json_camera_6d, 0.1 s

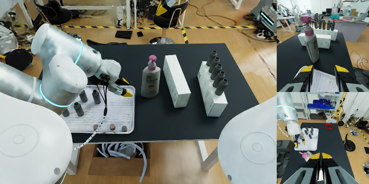R 81 -319 718, -58 52 63, -3 -78 63, 0. L -43 -11 787, 68 31 67, 28 73 -62, 57. Camera 757, 1 -63 -78
{"right": {"position": [0.081, -0.319, 0.718], "rotation": [-0.816, -0.344, -0.464, -0.028, -0.779, 0.627], "gripper": 0.000}, "left": {"position": [-0.043, -0.011, 0.787], "rotation": [0.680, -0.607, -0.412, 0.277, 0.732, -0.622], "gripper": 0.057}}

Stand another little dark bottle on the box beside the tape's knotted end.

{"right": {"position": [0.081, -0.319, 0.718], "rotation": [-0.816, -0.344, -0.464, -0.028, -0.779, 0.626], "gripper": 0.000}, "left": {"position": [-0.132, -0.026, 0.806], "rotation": [0.697, -0.564, -0.443, 0.217, 0.754, -0.619], "gripper": 0.058}}
